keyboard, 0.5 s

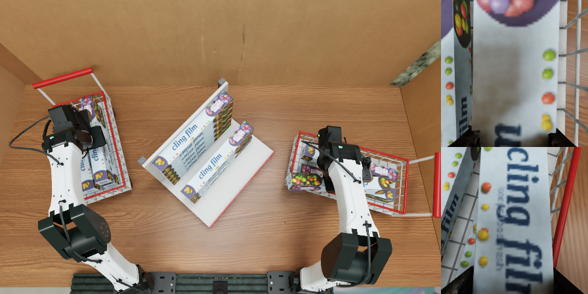R 382 841 163, 51 85 -12, -2 -13 -99, 42. L -437 858 318, -13 92 38, 95 0 32, 36. Camera 988, 0 95 32, 100 0 0

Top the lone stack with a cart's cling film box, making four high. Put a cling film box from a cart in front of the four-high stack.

R> a23 r47 w3 i7 q5 x42 L> d3 r41 s7 x36
